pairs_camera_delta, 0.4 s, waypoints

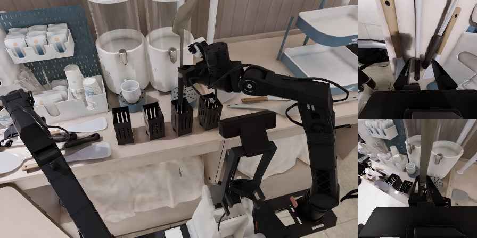R 14 -159 762, -61 -33 71, 77 -45 45, 16. L -469 79 871, -8 50 86, -34 -82 45, 47. Camera 769, 0 -67 -74

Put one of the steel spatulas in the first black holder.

R: position x=+8 y=+42 z=+100 rotation rx=-18.4 ry=-2.9 rz=+0.3 grip=-16 | L: position x=+4 y=+27 z=+36 rotation rx=-2.8 ry=+0.3 rz=-1.7 grip=-9
